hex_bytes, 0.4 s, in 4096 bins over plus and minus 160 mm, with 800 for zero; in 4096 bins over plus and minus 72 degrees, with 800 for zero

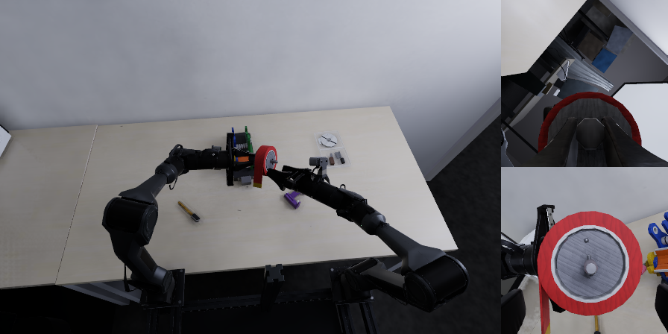R 80 716 444, -80 15 57, 51 68 53, 98. L -1 732 500, 96 21 17, 3 -72 69, 19. Camera 1005, -1 84 54, 100 1 0

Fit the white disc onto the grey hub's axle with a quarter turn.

C9EA2983569293673923D800800800800800800FFF
